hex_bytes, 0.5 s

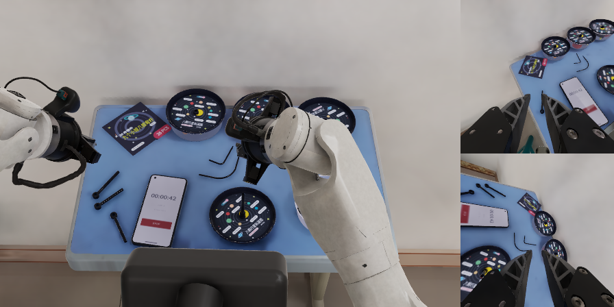R 26 831 681, -38 71 60, 31 -51 80, 19. L -260 835 679, 26 80 54, 86 7 -51, 20. Camera 976, 0 79 62, 100 0 0

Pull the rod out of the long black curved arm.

800800800800800800C1B8038067FE800800800C19
